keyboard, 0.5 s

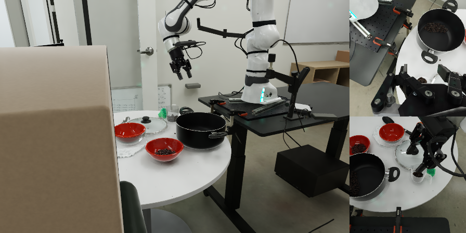R 60 287 1342, 36 86 -35, -67 -2 -74, 72. Camera 552, 0 36 93, 100 0 0

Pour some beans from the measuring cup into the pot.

> a20 f47 w55 k7 e19 l5 x13
